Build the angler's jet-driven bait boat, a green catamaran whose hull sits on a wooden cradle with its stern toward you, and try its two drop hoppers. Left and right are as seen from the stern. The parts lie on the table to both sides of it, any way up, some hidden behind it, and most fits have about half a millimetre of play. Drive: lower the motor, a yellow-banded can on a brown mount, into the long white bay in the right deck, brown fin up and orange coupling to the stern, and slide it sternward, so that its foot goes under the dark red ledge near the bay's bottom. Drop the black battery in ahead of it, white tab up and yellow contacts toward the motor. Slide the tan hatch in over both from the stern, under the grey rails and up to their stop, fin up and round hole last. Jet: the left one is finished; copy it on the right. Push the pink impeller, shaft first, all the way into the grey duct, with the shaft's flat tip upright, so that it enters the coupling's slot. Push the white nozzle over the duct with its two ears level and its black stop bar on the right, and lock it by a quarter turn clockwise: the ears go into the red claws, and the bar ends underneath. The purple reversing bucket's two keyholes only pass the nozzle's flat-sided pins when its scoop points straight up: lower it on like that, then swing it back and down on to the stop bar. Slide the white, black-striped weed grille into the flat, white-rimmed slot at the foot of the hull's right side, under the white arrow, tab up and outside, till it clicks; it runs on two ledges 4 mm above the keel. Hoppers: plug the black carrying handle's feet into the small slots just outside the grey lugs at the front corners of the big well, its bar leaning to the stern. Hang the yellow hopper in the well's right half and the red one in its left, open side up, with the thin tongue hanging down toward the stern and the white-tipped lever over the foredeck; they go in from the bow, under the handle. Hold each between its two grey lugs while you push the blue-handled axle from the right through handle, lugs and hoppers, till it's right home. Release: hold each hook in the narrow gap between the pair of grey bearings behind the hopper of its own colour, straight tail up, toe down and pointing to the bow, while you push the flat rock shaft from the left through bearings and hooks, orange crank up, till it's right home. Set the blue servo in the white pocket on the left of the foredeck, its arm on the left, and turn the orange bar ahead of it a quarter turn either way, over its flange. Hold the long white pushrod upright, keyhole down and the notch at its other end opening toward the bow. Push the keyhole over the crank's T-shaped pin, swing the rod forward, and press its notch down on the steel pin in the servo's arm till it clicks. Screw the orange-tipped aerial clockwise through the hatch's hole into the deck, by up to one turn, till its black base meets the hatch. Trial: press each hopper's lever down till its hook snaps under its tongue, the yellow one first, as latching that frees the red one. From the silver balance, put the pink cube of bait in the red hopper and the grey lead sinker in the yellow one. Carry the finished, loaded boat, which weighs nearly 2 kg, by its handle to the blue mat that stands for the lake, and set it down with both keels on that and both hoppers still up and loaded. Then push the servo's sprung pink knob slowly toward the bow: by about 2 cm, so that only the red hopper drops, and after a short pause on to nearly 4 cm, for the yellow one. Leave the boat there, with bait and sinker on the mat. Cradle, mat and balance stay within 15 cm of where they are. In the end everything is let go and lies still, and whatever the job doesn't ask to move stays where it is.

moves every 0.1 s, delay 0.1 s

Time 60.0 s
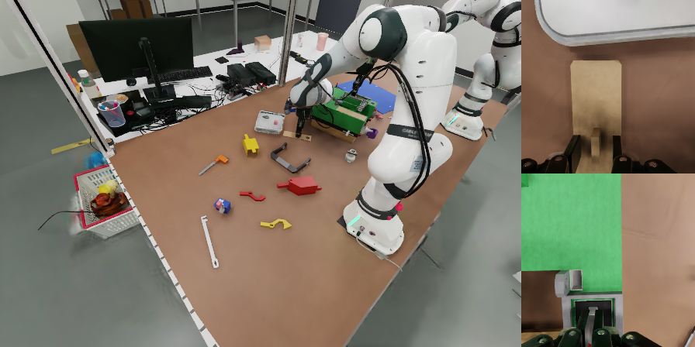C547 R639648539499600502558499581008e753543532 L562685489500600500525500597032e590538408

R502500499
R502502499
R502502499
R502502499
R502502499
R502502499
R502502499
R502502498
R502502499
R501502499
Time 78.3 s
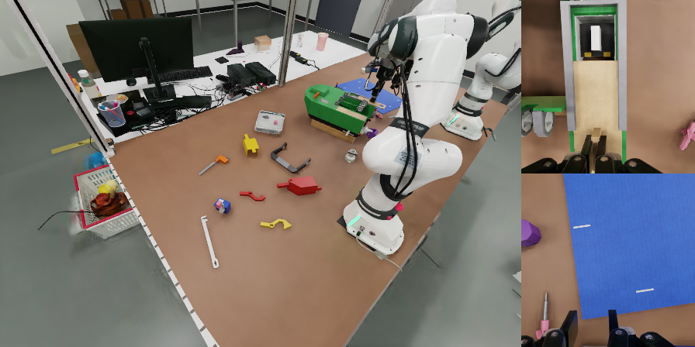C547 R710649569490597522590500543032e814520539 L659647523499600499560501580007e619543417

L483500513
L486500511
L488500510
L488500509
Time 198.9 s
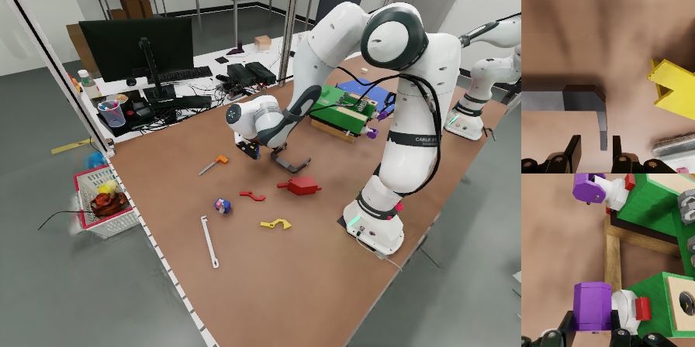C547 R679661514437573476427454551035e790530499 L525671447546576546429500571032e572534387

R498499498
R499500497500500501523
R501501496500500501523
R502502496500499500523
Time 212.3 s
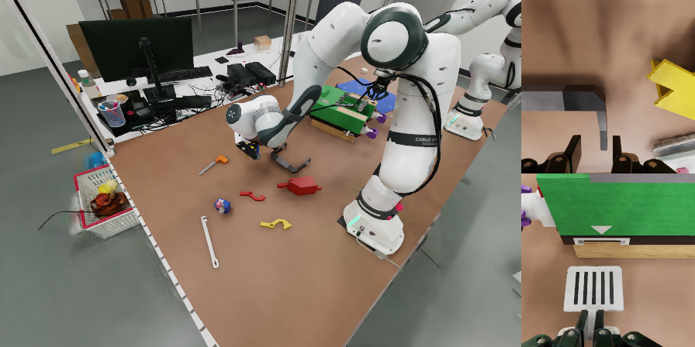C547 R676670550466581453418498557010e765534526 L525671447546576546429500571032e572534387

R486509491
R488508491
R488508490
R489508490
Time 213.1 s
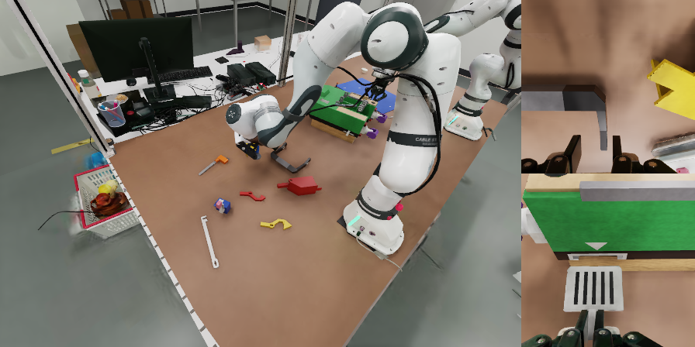C547 R672670547465581452418499558010e764535524 L525671447546576546429500571032e572534387

R494509496
R494509496
R495508497
R497507498
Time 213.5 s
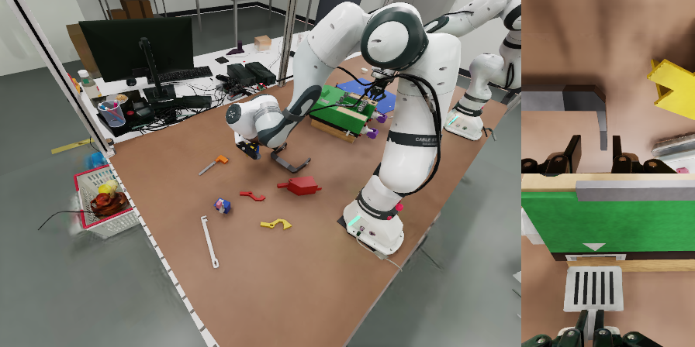C547 R671671546466581453418499558010e763536523 L525671447546576546429500571032e572534387

R499504498
R500501499
R501498499
R501496499
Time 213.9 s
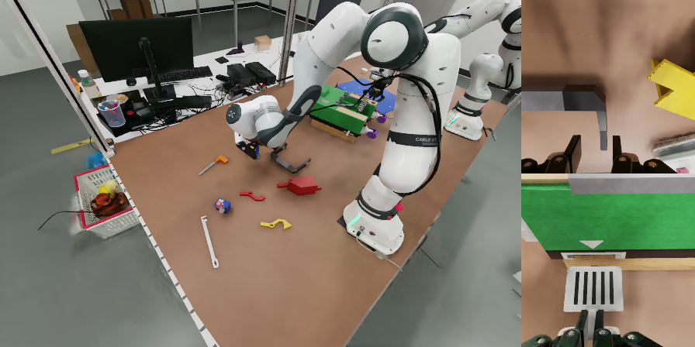C547 R670673546467582454418499557010e761537522 L525671447546576546429500571032e572534387

R501496500
R501496500
R501496501
R501497500
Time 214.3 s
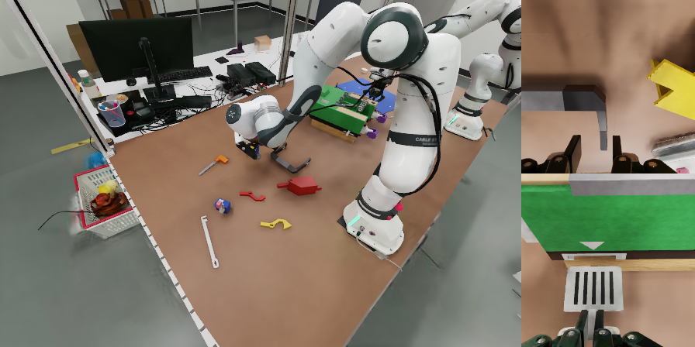C547 R670673546467582453418500557010e761537522 L525671447546576546429500571032e572534387

R501497500
R501497499
R501498499
R501498499
hold
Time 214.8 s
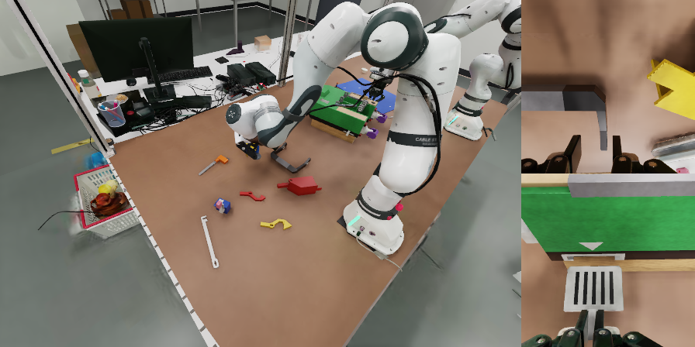C547 R670672546467582453418500557010e761537522 L525671447546576546429500571032e572534387

hold
R502500500
R502501500
R502501500
R500500497 L506509507
R497499493 L511519513
R496499493 L515526518
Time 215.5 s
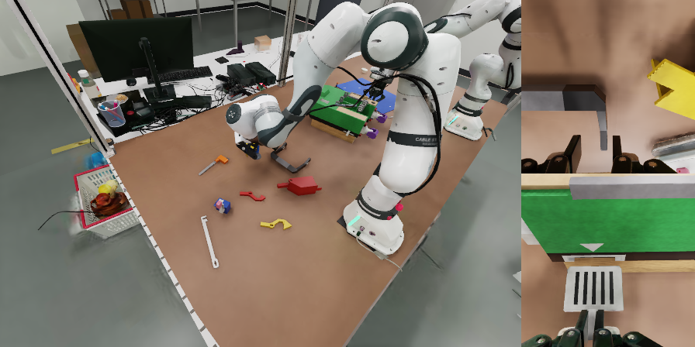C547 R670672546466582453418500558010e761537522 L525671447546576546430500571032e572534387

R497499494 L515531519
R497500495 L512532516500501501500
R498500497 L508529513
R498501497 L505525510
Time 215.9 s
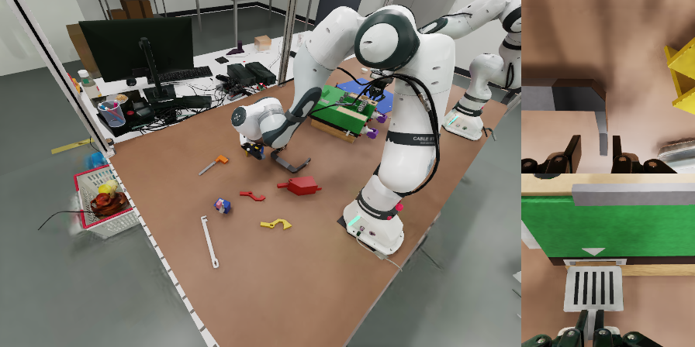C547 R670671545466581452418500557010e761537522 L531676452548575546430502571032e571536390

R498501497 L502521509
R498501497 L500518508
R498501498 L500517508
L500518508
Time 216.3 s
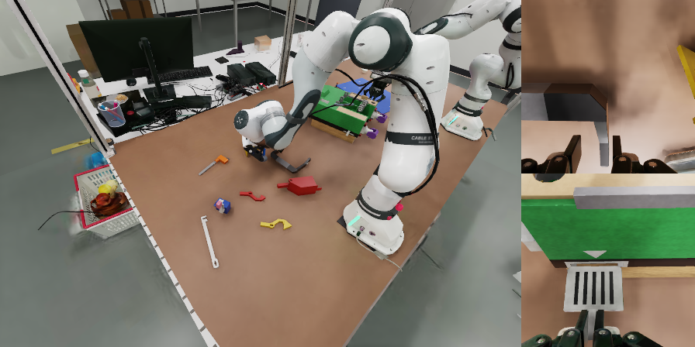C547 R670671544467581452418500557010e761537522 L533680454548575546430502571032e570538392

R498501502 L500518508
R498501503 L500518507
R499501503 L498515506
R499501502 L497513505
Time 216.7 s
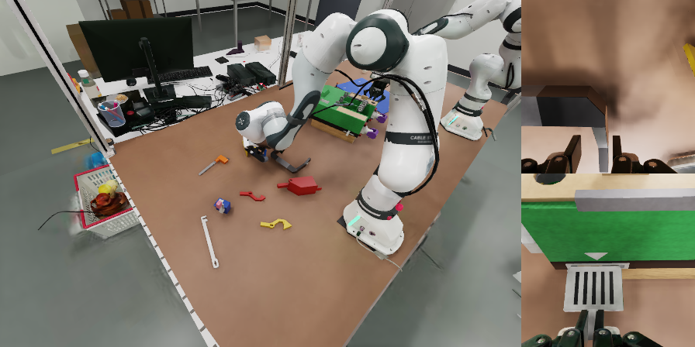C547 R670671544467581452418500557010e761537522 L535682455548575546430502571032e569539393

L496511504
L495511504
L495511504
L497509504
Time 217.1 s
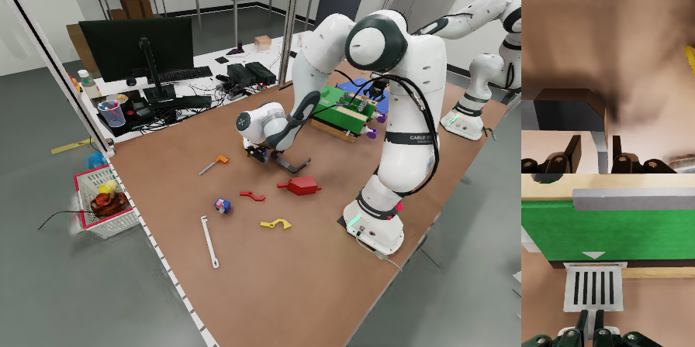C547 R669671544466582453418500557010e761537522 L534683456548575546430501571032e569539394

L498507503
L498504502
L498501501
hold
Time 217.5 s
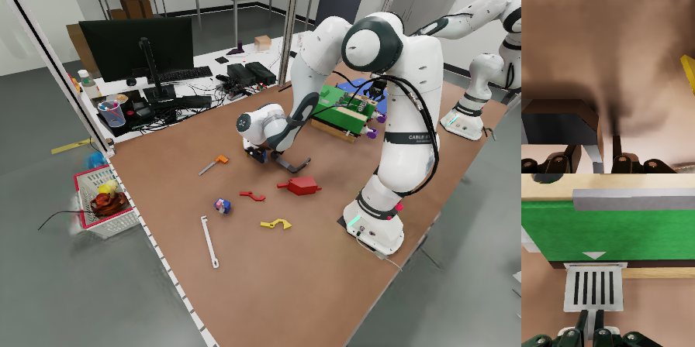C547 R669671544466582453418500557010e761537522 L534685456547576546430500571032e568540395

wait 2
L501499499
L501499499
L501499499
L501499499
L501499499
L501499499
R499501501 L501499499
L501499499
L501499499
L501499499
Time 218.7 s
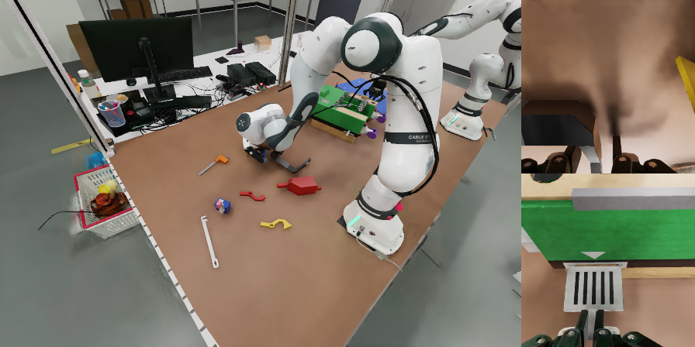C547 R669672544467582453418500557010e761537522 L533685457547576546430500572032e568541395

L501499499
L501499499
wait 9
R501500501
R503500502
R501500500
R499500497
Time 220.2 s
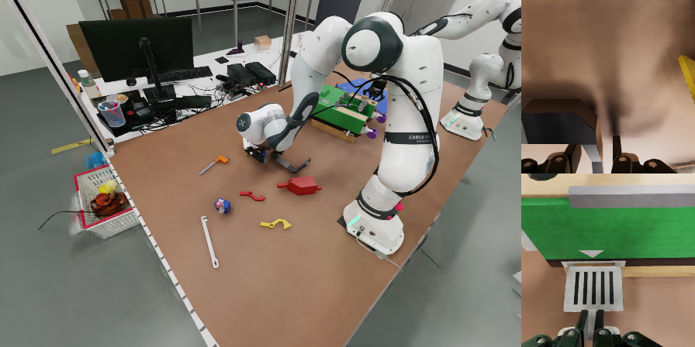C547 R669672544467582453418499558010e761537521 L534685456547576546430500571032e568540395

R498500494
R496500492
R495499491
R494499491500501500490
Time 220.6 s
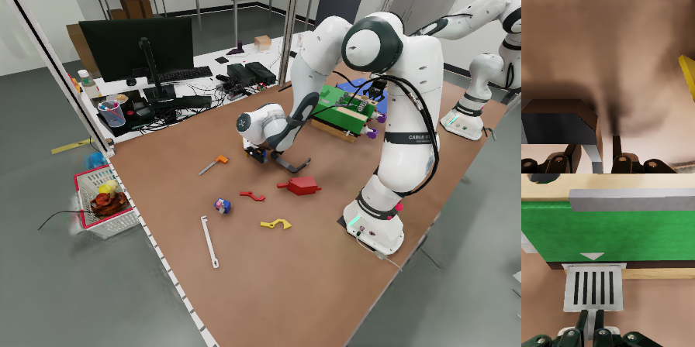C547 R669672544467582453418500557010e761537521 L534685456547576546430500571032e568540395

R495499493
R496499494
R496499494
R496499494
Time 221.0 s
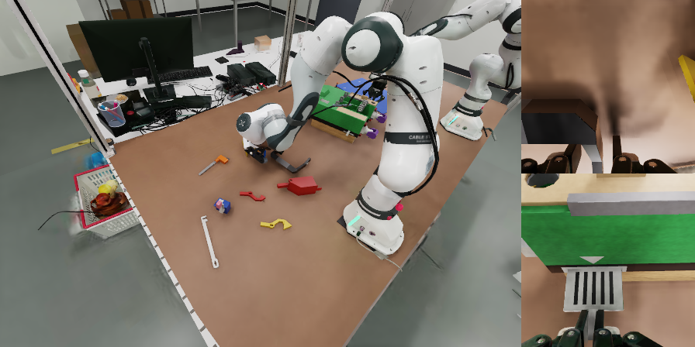C547 R668672543467582453418500558010e761537521 L534685456547576546430500571032e568540395

R496499495
R497499495
R497498495
R498499496
R499499498
hold
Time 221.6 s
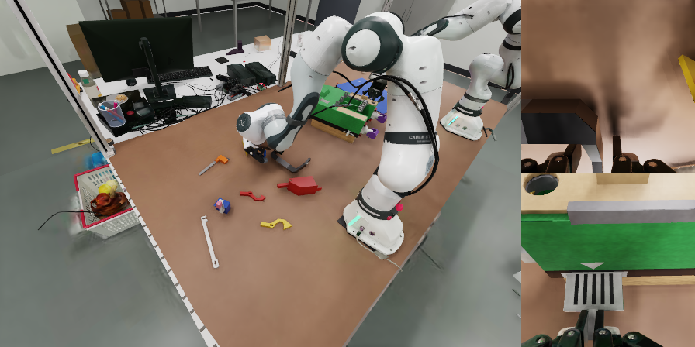C547 R667672541467582453418500558010e761537520 L534685456547576546430500571032e568540395

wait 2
R498499498
R496499495
R493499491
R491499487
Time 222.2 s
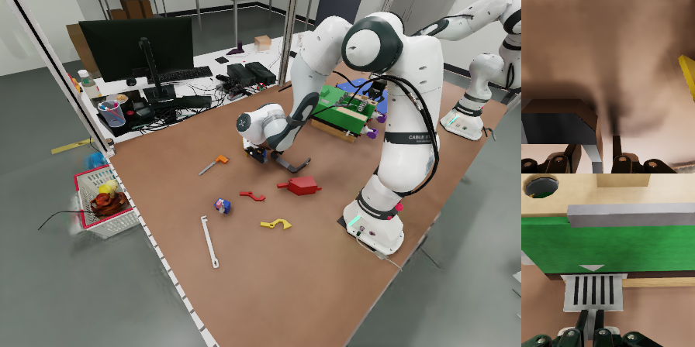C547 R667672541466582453419500558010e761538520 L534685456547576546430500571032e568540395

R489499485
R488499485
R490500488
R490500489
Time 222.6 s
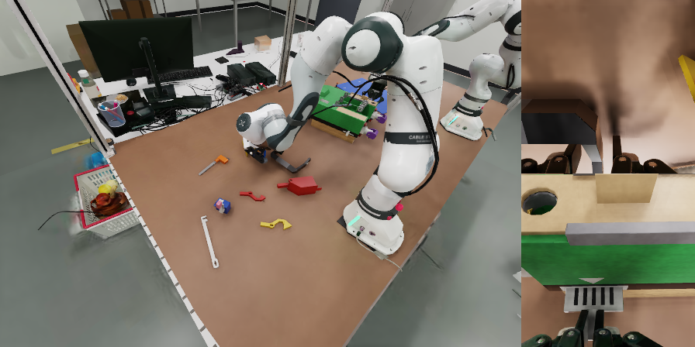C547 R665672538466582453419500558010e761538519 L534685456547576546430500571032e568540395

R489500487
R488500485
R486500483
R484500481
R485500481
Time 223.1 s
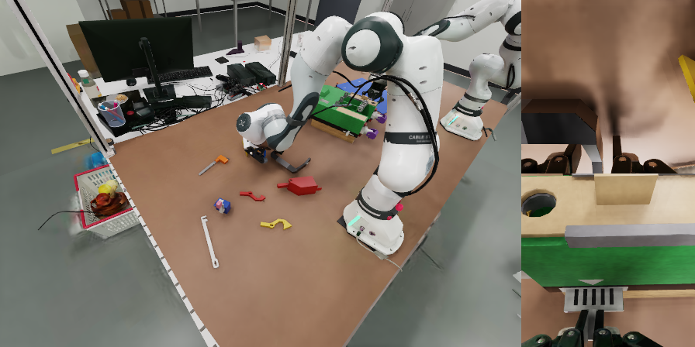C547 R665672538466582454419500559010e761538519 L534685456547576546430500571032e568540395

R485500481
R486500482
R487500483
R487499484
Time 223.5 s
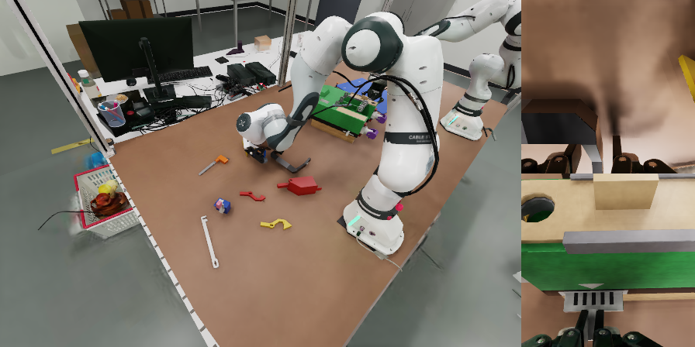C547 R664672537466582454419500559010e761538518 L534685456547576546430500571032e568540395

R488499485
R488499485
R489499486
R489499486
